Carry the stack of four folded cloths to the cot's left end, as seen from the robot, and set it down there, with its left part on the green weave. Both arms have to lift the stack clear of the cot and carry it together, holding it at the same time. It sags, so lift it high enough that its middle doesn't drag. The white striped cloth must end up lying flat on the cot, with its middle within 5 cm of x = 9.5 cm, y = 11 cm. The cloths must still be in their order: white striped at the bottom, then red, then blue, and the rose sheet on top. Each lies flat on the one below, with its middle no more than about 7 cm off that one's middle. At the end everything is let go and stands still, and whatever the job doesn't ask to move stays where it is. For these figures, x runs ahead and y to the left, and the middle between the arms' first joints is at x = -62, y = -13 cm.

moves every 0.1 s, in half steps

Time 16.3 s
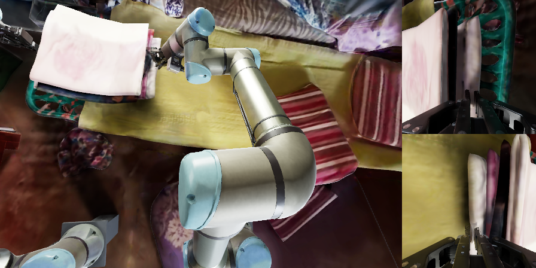C579 R474690353449586505414449507009 L363686362550586495414551507009

R508528498501500512492 L494526500499500486491
R508528498501500514492 L494526500499500486491
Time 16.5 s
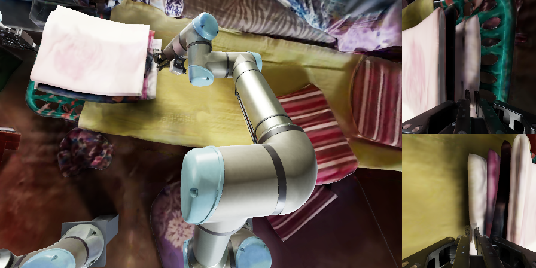C579 R474692353446584505417445507009 L363688362554584495416554507009

R506522498501500510492 L494520500499500490491
R504522500499500510492 L496520500499500490491
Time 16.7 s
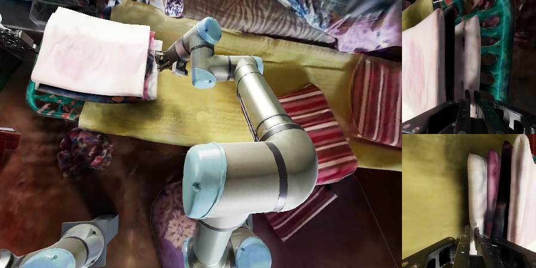C579 R475694353443582505418443507009 L362690362557582495418557507009

R502520498500500508492 L500518500499500490491
R502522498499500510492 L500520500499500490491
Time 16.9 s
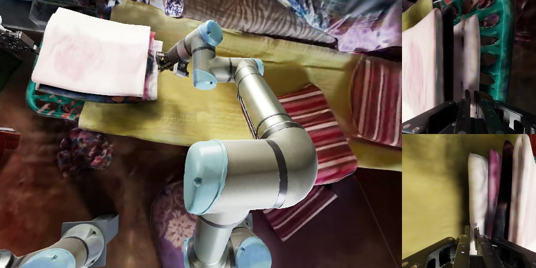C579 R475696353441580505420440507009 L362691362559580495420560507009

R502518498500500508492 L500518500498500492491
R502516498500500508492 L498516500498500492491
